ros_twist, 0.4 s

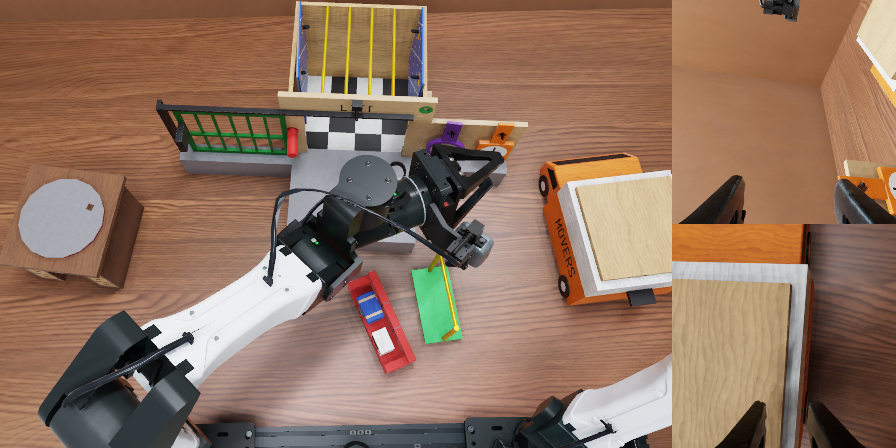R 298 -477 160, 27 22 -94, 17 -97 -18, 22. L 309 -151 270, 38 -92 -10, -22 1 -98, 41. Camera 32 31 893, 33 0 -94, -2 -100 0

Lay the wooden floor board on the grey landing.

right_twist: {linear: {x: -0.001, y: -0.001, z: -0.001}, angular: {x: 0.01, y: 0.01, z: 0.00}}
right_gripper: {position: 0.022}
left_twist: {linear: {x: 0.001, y: -0.080, z: -0.096}, angular: {x: 0.16, y: -0.15, z: -0.22}}
left_gripper: {position: 0.041}
